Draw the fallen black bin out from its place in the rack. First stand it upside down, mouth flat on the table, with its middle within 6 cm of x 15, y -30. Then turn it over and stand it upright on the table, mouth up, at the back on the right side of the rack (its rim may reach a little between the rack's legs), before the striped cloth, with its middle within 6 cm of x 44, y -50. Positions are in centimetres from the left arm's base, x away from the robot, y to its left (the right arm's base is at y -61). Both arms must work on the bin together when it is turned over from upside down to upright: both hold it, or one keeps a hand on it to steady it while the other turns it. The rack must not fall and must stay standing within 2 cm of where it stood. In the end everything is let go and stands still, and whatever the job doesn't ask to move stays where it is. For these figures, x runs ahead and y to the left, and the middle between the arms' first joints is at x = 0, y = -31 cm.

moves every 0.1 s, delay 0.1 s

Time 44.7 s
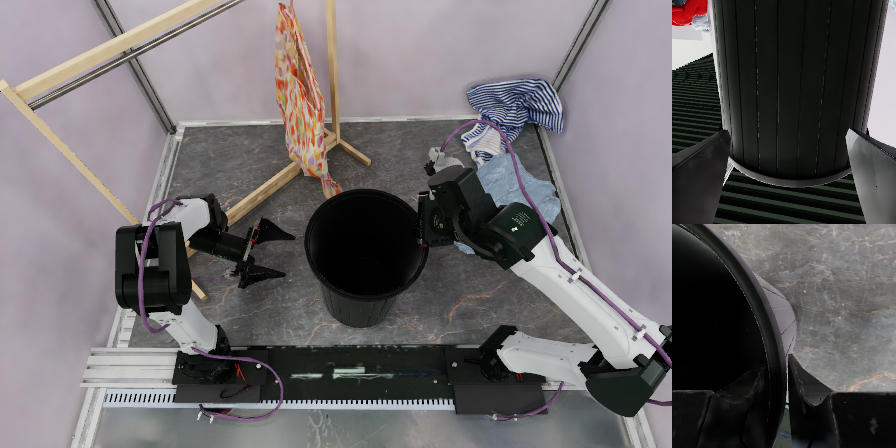C560 R531678352468572562595523522011 L465698344591536482518503598084

R500498506503502500490
R500498505
R500499504
R500499503
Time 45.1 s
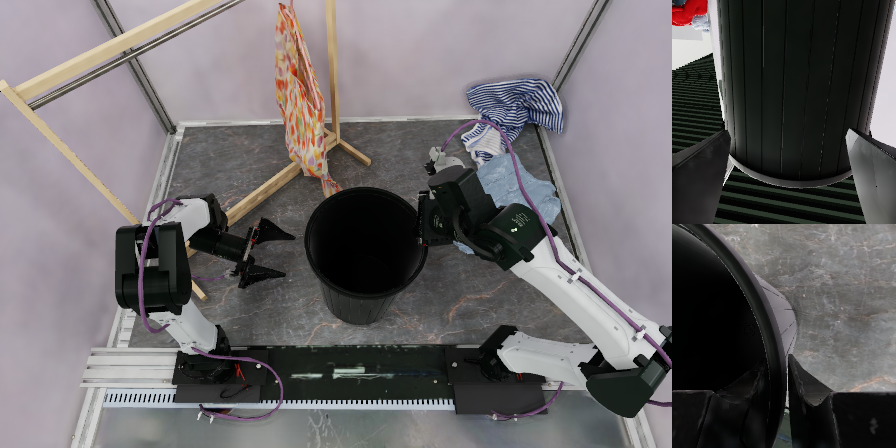C560 R531678352468571563595523522011 L465698344591536482518503598084

R499499502
R499499502
R499499502
R499499502
R499499502
R499499502
R499499502
R500499502
R500499502
hold
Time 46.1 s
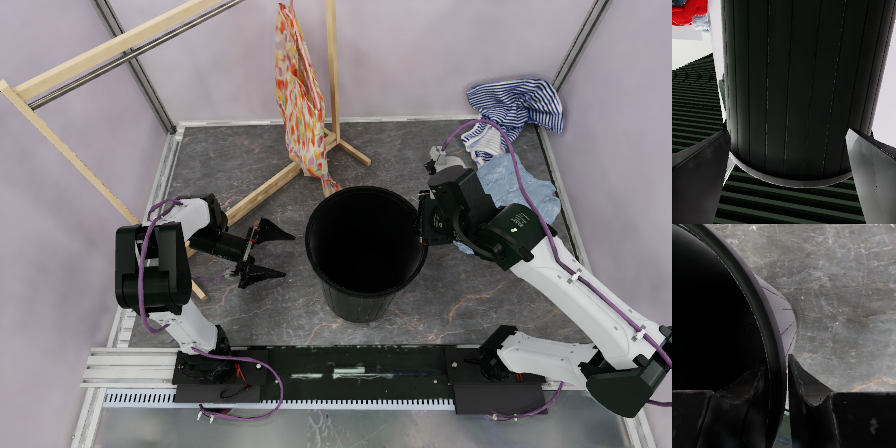C560 R531678353469570564595523521011 L465698344591536482518503598084

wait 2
R499488502500500503490
R499477502500501505490
R505459509500501508490
R511441514500502512490
